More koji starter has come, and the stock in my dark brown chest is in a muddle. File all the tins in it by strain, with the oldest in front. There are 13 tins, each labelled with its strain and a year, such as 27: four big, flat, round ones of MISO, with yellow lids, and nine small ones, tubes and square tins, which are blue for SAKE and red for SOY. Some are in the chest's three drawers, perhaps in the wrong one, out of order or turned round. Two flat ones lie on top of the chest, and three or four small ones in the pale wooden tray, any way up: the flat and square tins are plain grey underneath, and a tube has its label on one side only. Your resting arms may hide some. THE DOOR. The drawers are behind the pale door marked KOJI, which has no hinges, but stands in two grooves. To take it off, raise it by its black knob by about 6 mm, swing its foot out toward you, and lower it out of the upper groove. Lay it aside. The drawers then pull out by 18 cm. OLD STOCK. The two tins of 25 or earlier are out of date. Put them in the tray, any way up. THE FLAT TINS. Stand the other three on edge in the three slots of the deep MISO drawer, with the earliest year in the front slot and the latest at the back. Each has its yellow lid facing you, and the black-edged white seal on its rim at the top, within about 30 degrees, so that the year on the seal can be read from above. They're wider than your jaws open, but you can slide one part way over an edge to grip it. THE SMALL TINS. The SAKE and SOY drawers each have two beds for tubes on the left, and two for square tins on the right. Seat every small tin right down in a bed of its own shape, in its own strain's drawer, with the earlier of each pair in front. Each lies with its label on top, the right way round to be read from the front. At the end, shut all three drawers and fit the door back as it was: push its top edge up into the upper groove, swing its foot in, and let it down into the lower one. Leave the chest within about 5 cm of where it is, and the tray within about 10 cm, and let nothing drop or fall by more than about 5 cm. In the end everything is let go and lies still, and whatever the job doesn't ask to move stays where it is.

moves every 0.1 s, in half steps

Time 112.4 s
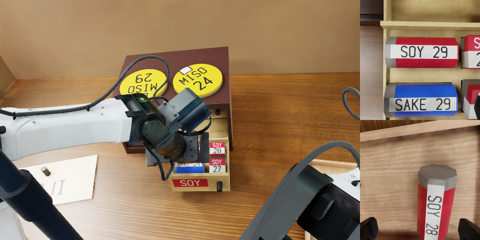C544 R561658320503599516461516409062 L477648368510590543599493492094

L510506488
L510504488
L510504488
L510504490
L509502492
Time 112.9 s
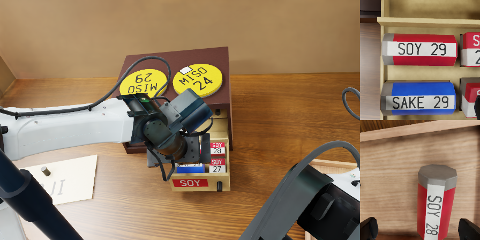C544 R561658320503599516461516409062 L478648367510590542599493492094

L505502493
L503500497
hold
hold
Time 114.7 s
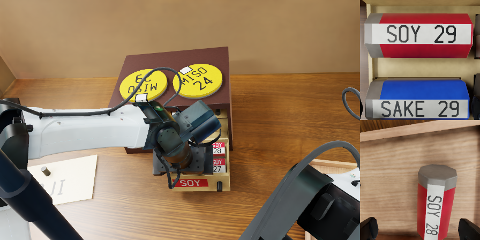C544 R561658320503599516461516409062 L478656365504593537600499491089

hold
hold
L500498502502500500460
L500498500502500500460
L500498500502500500460
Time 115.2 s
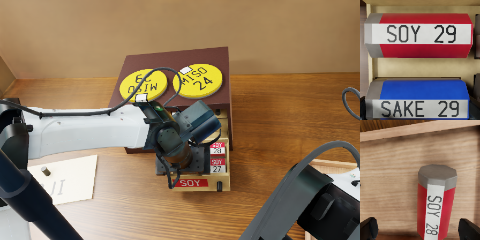C544 R561658320503599516461516409062 L478656365504593537600499491075

L500498500502500500460
L498498502502500500460
L498498502
hold
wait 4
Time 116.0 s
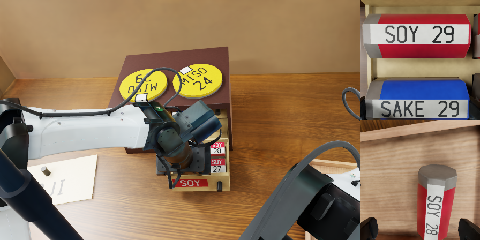C544 R561658320503599516461516409062 L478656365505593537600499491075

hold
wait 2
R495514495493502508500
R490528492489504515500
R492526493490504512500
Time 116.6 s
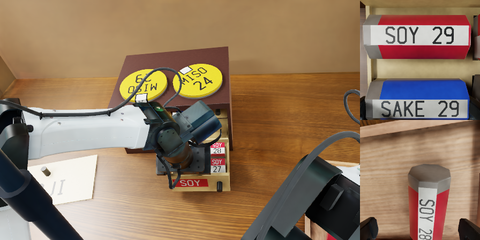C544 R559661319498599512460510409062 L478656365505593537600499491075

R495520497492502510500
R497514497493502508500
R497516497493502508500
R502506500
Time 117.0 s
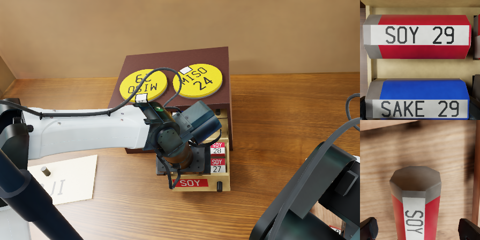C544 R558665318493599508459504409062 L478656365505593537600499491075

R502506500497502503500
R502508500497502505500
R500512498495500505500
R500512500495500505500
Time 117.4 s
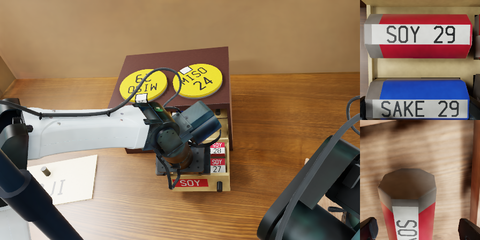C544 R557667317489599505459500409062 L478656365504593537600499491075

R502506502
R505500503
R507496505
R507496505
R507496505
R507496505
R507496505
R507496503
R507494505
R507494505
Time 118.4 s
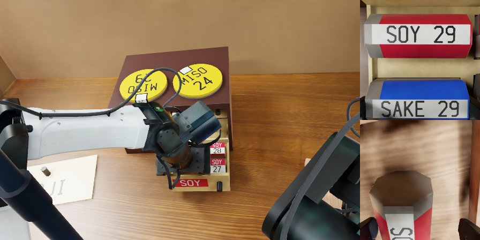C544 R557668317488599504458498409062 L478656365504593537600499491075

R507496505
R504498501
hold
hold
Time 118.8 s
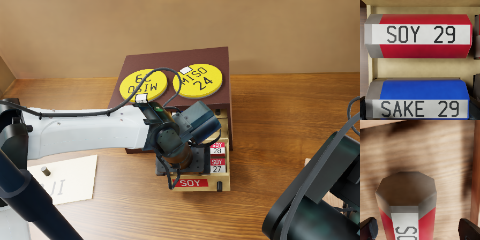C544 R557668317488599504458499409062 L478656365505593537600499491075

R500498502500500500460
R500498502500500500460
R500500500500500500460
R498502498500500500468
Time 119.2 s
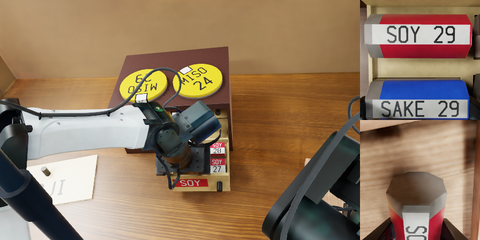C544 R558667317489599504458499409033 L478656365505593537600499491075

R498502498500500500468
R498502498500500500468
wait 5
R497502497
R497502497
R495502497
R496502499
hold
hold
hold
hold
R502486500503500497490 L502484500502500498490
R505470503507500492490 L502468502501500496490
R502434512503496495490 L503434503
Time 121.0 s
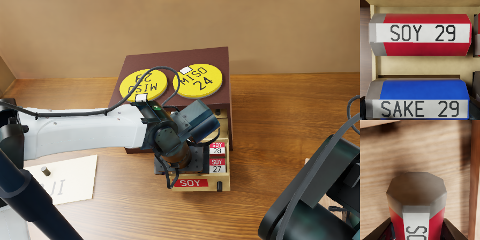C544 R557667317489599505458500409033 L478655365505593537600499491075

R497402517500494500490 L506406507502500498490
R503412532505482495490 L490398522507506496490
R506432546512468487490 L484404540516514488490
R495456536509466492490 L473426538514516491490
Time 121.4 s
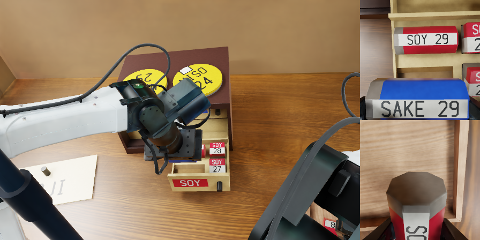C544 R553656318486599501465496406033 L475640366508592538599497487075

R493466534509462492490 L455448536515522495490
R493468534510458490490 L441470531514530497490
R491468535510460490490 L436484526512532499490
R491466535510458490490 L433482520512536499490
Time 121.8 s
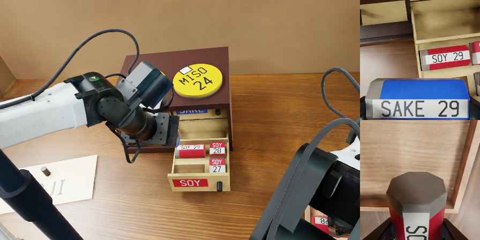C544 R549655320486599499482496402033 L465632371517588545597494476075

R489466535510456490490 L433480512514540497490
R491468535510458492490 L439484509512538498490
R489468535512456491490 L439482503512540498490
R488468537512454491490 L440482496514544497490
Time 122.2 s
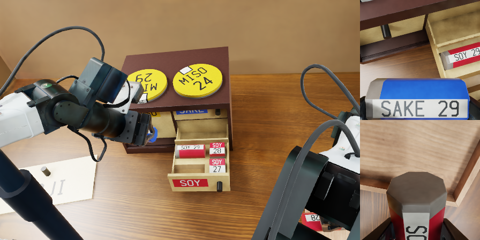C544 R545653323487599497502498400033 L451627373527583549592493462075

R487468535512458491490 L445484493512542498490
R487468535510458492490 L448480488513542495490
R487466535510456492490 L447482483513544493490
R488466537510458492490 L449484480513544493490
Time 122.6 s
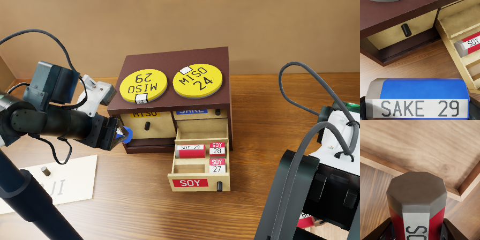C544 R540652325488599496521499402033 L438623372536578551585495448075

R488468537513458493490 L451480474513544493490
R485468536511458494490 L454482467511546494490
R483468536511458494490 L453482463511548494490
R484468538511458494490 L456478458514548491490
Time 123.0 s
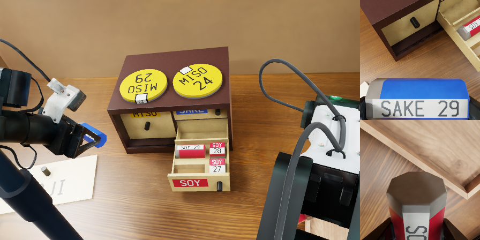C544 R536650328490599495540500408033 L425619367545574550577497436075

R485470536511458496490 L459478453516548488490
R483472536511458496490 L461474451518550488490
R490474531511466496490 L483478469516542488490
R483474534509460496490 L508478490516534488490
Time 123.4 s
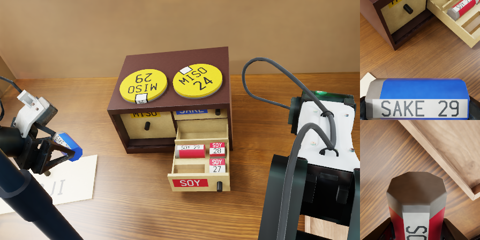C544 R533649330492600495555501416033 L416617360554571545566497425075

R478470539509452496490 L519478502514526491490
R469468545511444496490 L515484505507516492490
R466472544509442496490 L511486506505510493490
R466476542507440496490 L508488509503506493490
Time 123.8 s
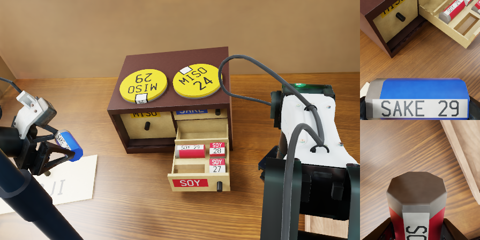C544 R527647334494600496574502433033 L417616360557569544561500421075

R466476544507440496490 L508488509500504492490
R479478535506456499490 L506490509501504494490
R480478533506458499490 L504490507
R480480533506460499490 L503490503
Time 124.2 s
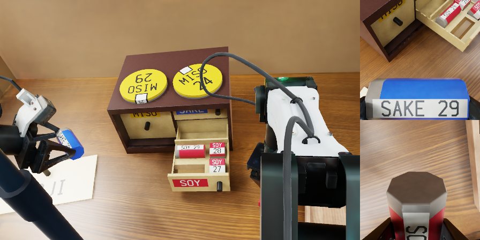C544 R523646336495600495587502451033 L418616360560567543559498419075

R475478536508458498490 L501494504
R484480532506470499490
R486482530506474499490
R488482529506474499490
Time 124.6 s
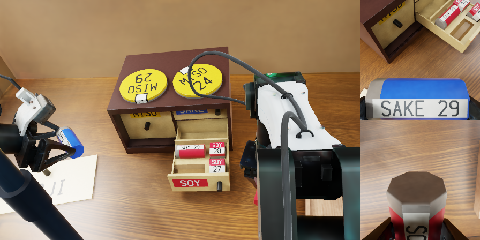C544 R520645338497600495593501463033 L419615360561567543559498419075

R483482528506472501490
R484480530506472501490
R482482530506472501490
R485482528506476501490
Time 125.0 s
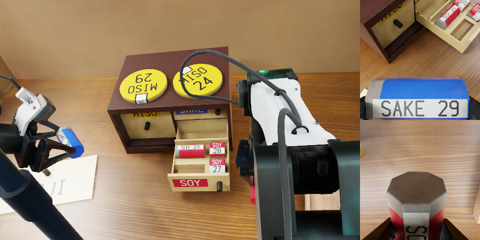C544 R518644340497600495596502473033 L419615360561567543559498419075

R490484522506482499490
R494484522506488499490
R496484521506490501490
R496484521506492501490
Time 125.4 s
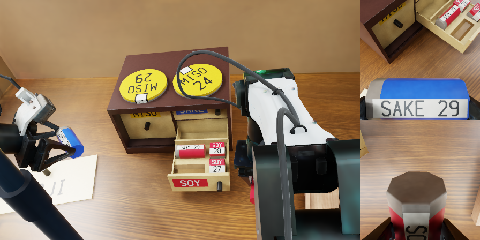C544 R518644340498600495597501476033 L418615361561567543559498419075

R496484521506492501490
R496488517504494501490
R496494509
R497498503
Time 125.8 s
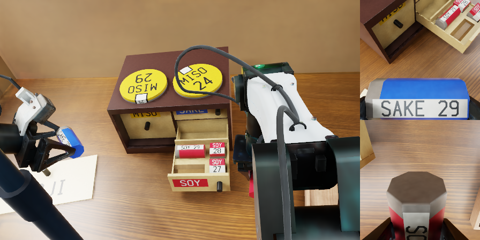C544 R517642343498600497598502479033 L418615361561567543559498419075

hold
hold
R486496509500484500490
R473494516500468500490
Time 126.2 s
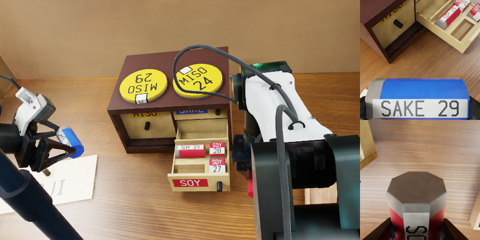C544 R516642343498600497599502484033 L418615361561567543559498419075

R464492522502454500490
R464492522502448498490
R464492522502446498490
R466494524502446498490
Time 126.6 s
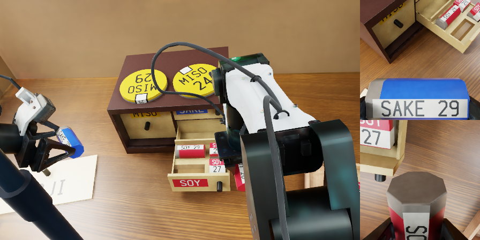C544 R509640347498600498599502510033 L418615361561567543559498419075

R468494523501446496490
R468494523501444496490
R466494524501444496490
R468494521501444496490
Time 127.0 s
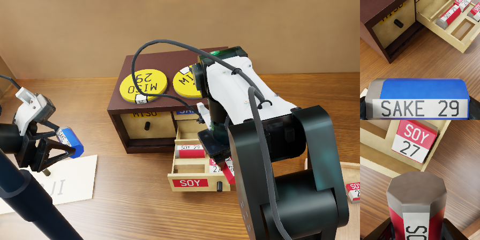C544 R502639351500600498592501539033 L418615361560567543559498419075

R466494522501444496490
R468494523501444496490
R466496524502444498490
R468498523501444496490
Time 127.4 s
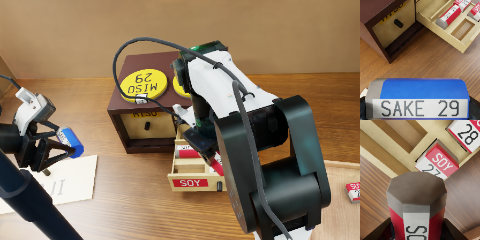C544 R496638355501600499577500564033 L418615361560567543559498419075

R466498524501444496490
R466498524501444496490
R468498523499444496490
R468500521499444496490
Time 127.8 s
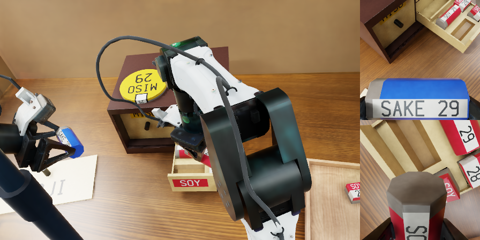C544 R489637359502600500556499583033 L418615361560567543559498419075

R466502524501442496490
R466506524501442496490
R466512524499442496490
R468518523499444496490
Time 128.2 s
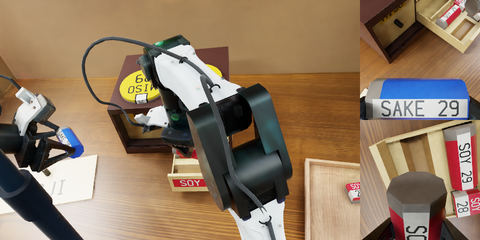C544 R482638363503600501529498596033 L418615361560567543559498419075

R475538516499454496490
R483548508499466496490
R492554502499476496490
R502548489493484495490
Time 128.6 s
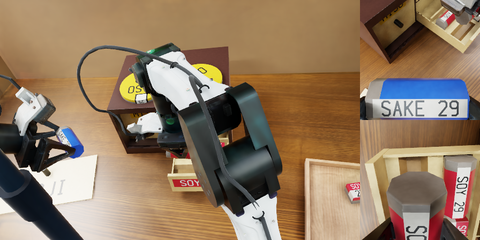C544 R478642366503600504511496599033 L418615361560567543559498419075

R507548486492492493490
R508546488495496495490
R509546486495498495490
R509540484493500495490
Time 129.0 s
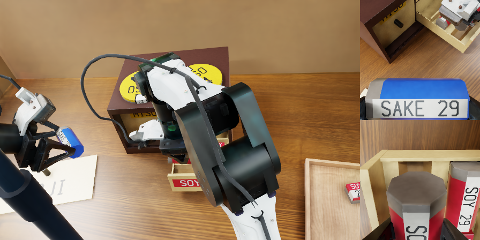C544 R478647366504600503509496600033 L418615361560567543559498419075

R509536486493500497490
R507536486
R507540486495500497490
R507538484495500497490
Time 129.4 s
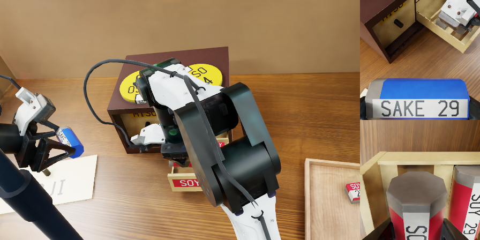C544 R478650366504600504508496600033 L418615361560567543559498419075

R507530484493502497490
R507522486493502497490
R507518486495502497490
R508518488495502497490
R508518488495502497490
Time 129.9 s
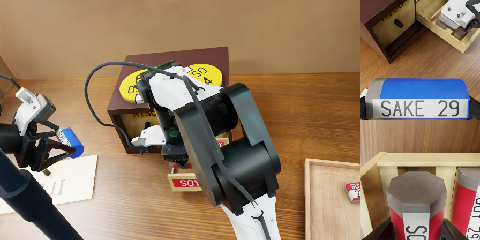C544 R479651365504600503508497600033 L418615361560567543559498419075

R507520486495502497490
R506516491
R505510495
R502504498
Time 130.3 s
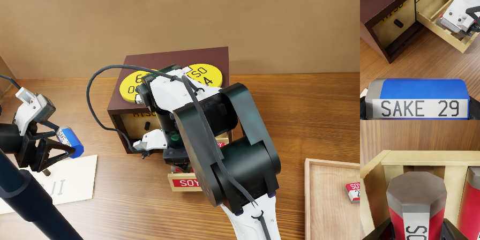C544 R479653364505600501508498600033 L418615361560567543559498419075

hold
hold
hold
hold
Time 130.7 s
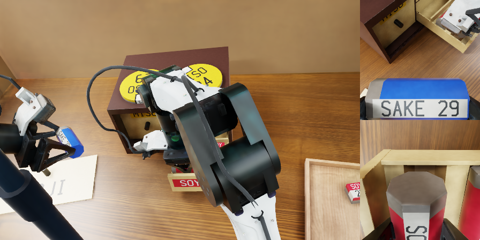C544 R479653364505600501509498600033 L418615361560567543559498419075

R499504504
R499508506
R499512506
R500514508
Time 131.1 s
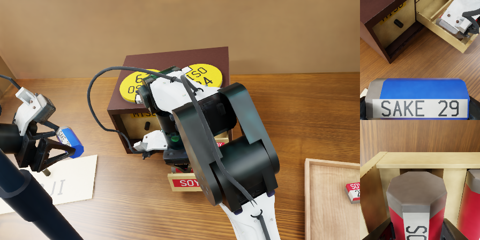C544 R479654364505600502509498600033 L418615361560567543559498419075

R501510506
R503506503
R502502502
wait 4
R506504501
R511506502498502498490
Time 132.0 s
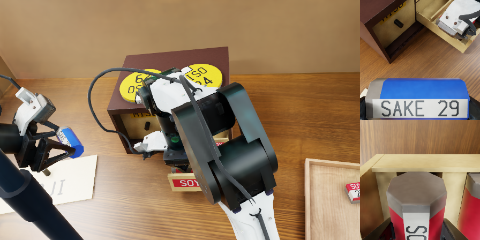C544 R479655365505600501509498600033 L418615361560567543559498419075

R508506500
R506506501
R504510501
R506512501498502498490
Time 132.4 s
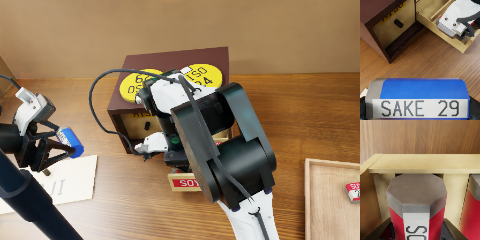C544 R479657365506600501509499600033 L418615361560567543559498419075

R506512499
R504506499
R500496500500500500490
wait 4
R500498502500500500514
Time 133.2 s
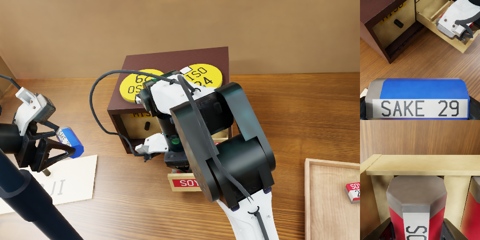C544 R479657365506600500509499600034 L418615361560567543559498419075

R500498502500500500510
R500498502500500500508
R499498504
R499498504
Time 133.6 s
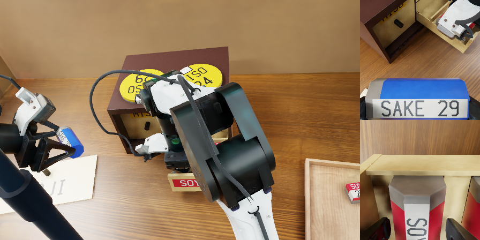C544 R479657365506600500509499600043 L418615361560567543559498419075

R499498504
R497480507507500503500
R498464509511500504500
R499428506507500503500
R499394504505500503500
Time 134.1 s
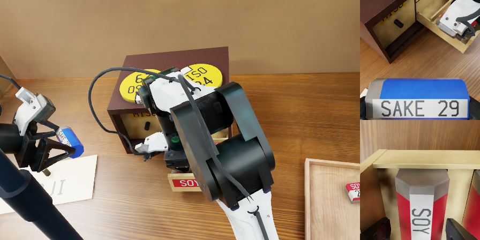C544 R480654364508600498509501600043 L418615361560567543559498419075

R499390513512512508500
R502408512517524513500
R511438506518536517500
R515454503521544520500
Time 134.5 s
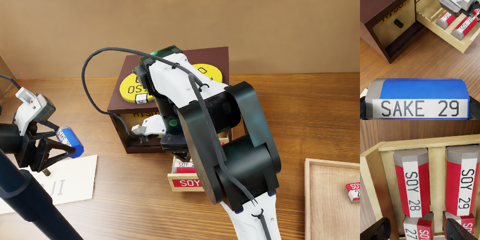C544 R481643366505600504519496598043 L418615361560567543559498419075

R515468495521548522500
R516482486517550523500
R515488485515550523500
R513490485515550523500
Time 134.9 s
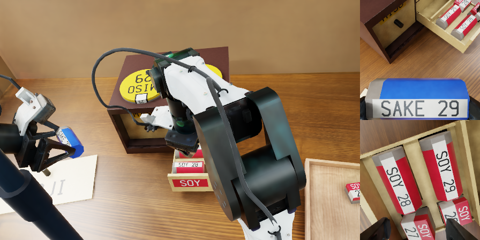C544 R484642367498599515542487590043 L418615361560567543559498419075

R513488483516550525500
R513488483516552525500
R515488485516552525500
R516490486516552525500
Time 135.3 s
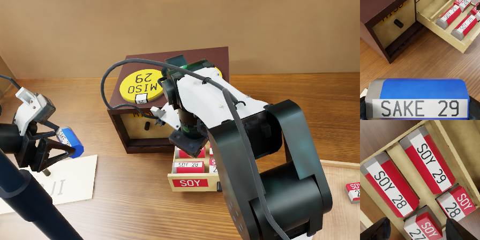C544 R486641367493596527564484575043 L418615361560567543559498419075

R517490484514552526500
R517492484514552526500
R517492486516552525500
R517492486515550523500
